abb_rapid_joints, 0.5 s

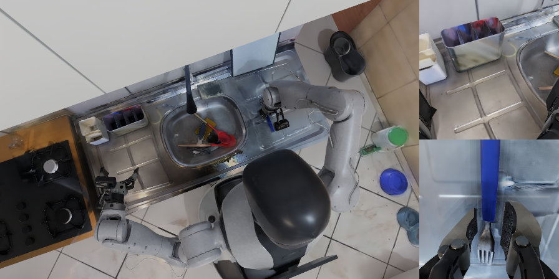R joints 32 -68 -70 -90 -113 -21 -38, 383 -243 16, -15 0 -99, 0 100 0, 25. L joints 96 -73 -149 -118 15 -50 -71, 352 453 271, 90 -34 -28, -36 -93 -2, 121. Camera 194 137 1345, 13 -5 -99, -35 -94 0
T_ROB_R: MoveAbsJ [31.9,-68.3,-69.8,-90.4,-112.6,-21.3,-37.9], vmax, fine, tool0;
T_ROB_R: g_MoveTo 24.8;
T_ROB_L: MoveAbsJ [95.9,-72.6,-148.6,-118.3,15.5,-50.1,-71.1], vmax, fine, tool0;
T_ROB_L: g_MoveTo 120.6;

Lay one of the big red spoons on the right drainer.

T_ROB_R: MoveAbsJ [36.5,-67.9,-69.8,-92.9,-112.2,-22.4,-40.2], vmax, fine, tool0;
T_ROB_R: g_MoveTo 28.1;
